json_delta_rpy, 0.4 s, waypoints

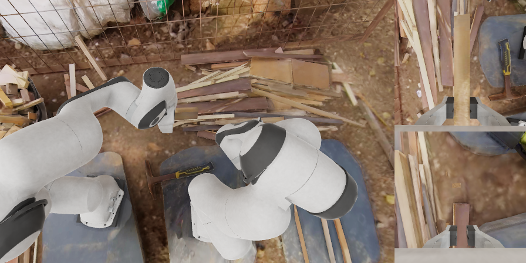R 290 -387 86, 15 1 -99, -99 7 -14, 14. L 344 -26 257, 0 1 -100, -99 -16 0, 20. Camera 80 -170 1098, 22 3 -97, 12 -99 0

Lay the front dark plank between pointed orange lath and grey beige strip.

{"right": {"position": {"x": 0.5, "y": 10.1, "z": -15.9}, "rotation": {"roll": 0.9, "pitch": -0.2, "yaw": -2.2}, "grip": 0.19}, "left": {"position": {"x": 0.1, "y": 0.1, "z": -0.1}, "rotation": {"roll": -0.1, "pitch": 0.1, "yaw": -0.1}, "grip": 0.00}}
